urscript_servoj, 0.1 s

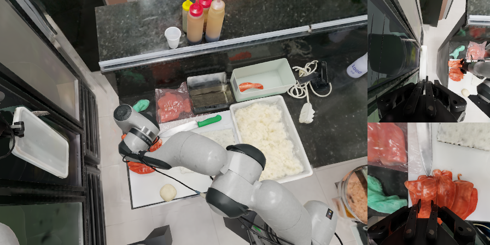R joints 39 51 4 -75 -3 126 133, 551 197 53, -1 0 -100, -100 0 1, 33. L joints 22 -3 2 -101 -4 105 24, 536 525 453, 15 0 -99, 0 -100 0, 5. Camera 216 50 1144, 31 -8 -95, -24 -97 0
servoj([0.6888, 0.8988, 0.0665, -1.3074, -0.0578, 2.2051, 2.3210]) # right
rq_move(162) # right
servoj([0.3839, -0.0604, 0.0362, -1.7602, -0.0634, 1.8368, 0.4259]) # left
rq_move(242) # left

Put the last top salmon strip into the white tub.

servoj([0.6903, 0.8915, 0.0666, -1.3063, -0.0604, 2.1971, 2.3247]) # right
rq_move(164) # right
rq_move(254) # left
